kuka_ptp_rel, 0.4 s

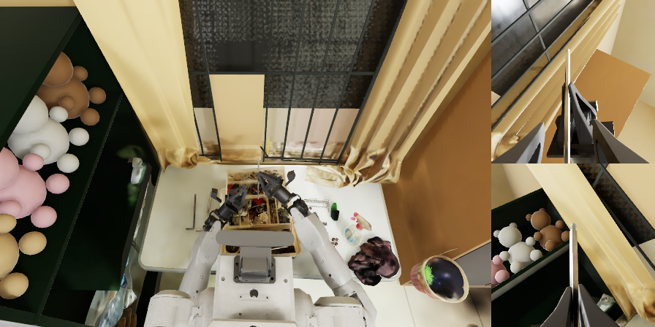R joints -6 -26 23 114 -74 -9 23, 542 -25 402, 52 74 43, 79 -23 -57, 6. L joints -8 11 -12 -111 66 11 41, 500 41 354, 49 -62 61, -82 -9 57, 40. Camera -89 -1 1424, 56 3 -83, 2 -100 -2

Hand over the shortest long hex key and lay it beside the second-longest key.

R: PTP_REL {A1 -0.04, A2 1.71, A3 0.78, A4 -0.12, A5 0.85, A6 0.65, A7 0.04}
R: GRIP(0.0)
L: PTP_REL {A1 -0.10, A2 -0.16, A3 -0.02, A4 0.04, A5 -0.24, A6 -0.14, A7 -0.06}
L: GRIP(39.6)
